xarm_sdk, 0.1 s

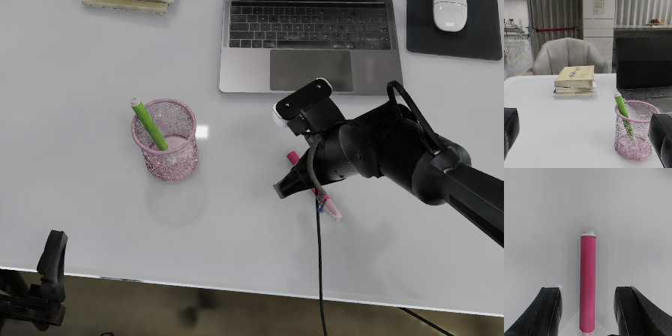R 354 -58 63, 32 21 -92, 61 -79 2, 34. L 180 271 197, 100 -9 2, -9 -99 -6, 89. Camera 8 4 733, 45 3 -89, 7 -100 0
right.set_servo_cartesian([353.7, -57.8, 63.5, 178.5, -22.4, 38.0])
right.set_gripper_position(328)
left.set_servo_cartesian([180.4, 270.8, 196.9, -68.6, -86.5, -116.6])
left.set_gripper_position(850)

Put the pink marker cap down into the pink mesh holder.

right.set_servo_cartesian([377.3, -41.3, 40.0, 179.8, -10.9, 36.6])
right.set_gripper_position(315)
